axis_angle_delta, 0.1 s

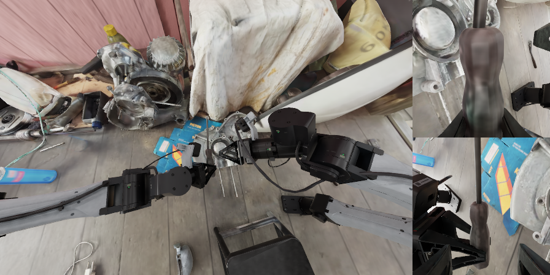R 180 -56 237, 3 82 -57, 35 -55 -76, 55. L 132 -3 185, 34 -72 -60, -13 -67 73, 27. Camera 92 3 612, 34 3 -94, 3 -100 -2

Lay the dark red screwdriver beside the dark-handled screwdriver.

right position: 0.0 0.6 1.1; rotation: 0.70 -0.68 -0.22 2.3; gripper: 5.5
left position: -0.3 -1.2 1.8; rotation: -0.84 -0.32 -0.43 3.5; gripper: 0.0
